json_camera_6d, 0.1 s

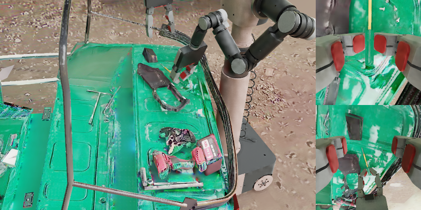R 14 -376 2277, 7 87 49, 93 -24 29, 106. L 106 -127 2201, -23 54 81, 83 -33 45, 12. Camera 1344, 0 -76 -65
{"right": {"position": [0.014, -0.376, 2.277], "rotation": [-0.370, -0.429, 0.824, 0.926, -0.242, 0.290], "gripper": 0.106}, "left": {"position": [0.106, -0.127, 2.201], "rotation": [-0.510, -0.775, 0.373, 0.830, -0.330, 0.450], "gripper": 0.012}}

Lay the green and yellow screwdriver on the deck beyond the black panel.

{"right": {"position": [0.015, -0.376, 2.278], "rotation": [-0.370, -0.430, 0.824, 0.926, -0.242, 0.290], "gripper": 0.106}, "left": {"position": [0.106, -0.127, 2.201], "rotation": [-0.510, -0.775, 0.372, 0.830, -0.330, 0.450], "gripper": 0.011}}
